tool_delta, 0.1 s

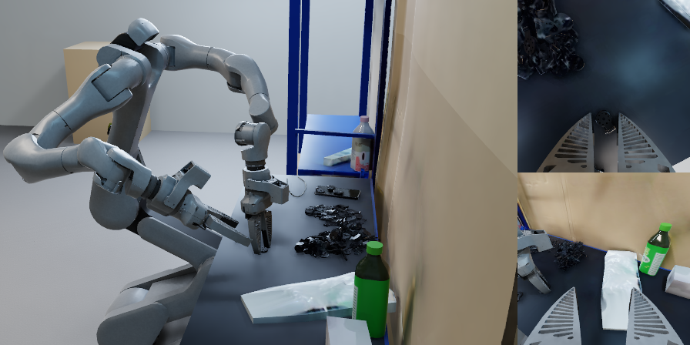R -47 623 1292, 77 57 27, 33 0 -94, 93. L 10 797 1555, 7 100 -6, -55 -1 -83, 42. Camera 813, 0 34 94, 100 0 0

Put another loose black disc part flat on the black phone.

R500500500500500500502 L500500500500500500501
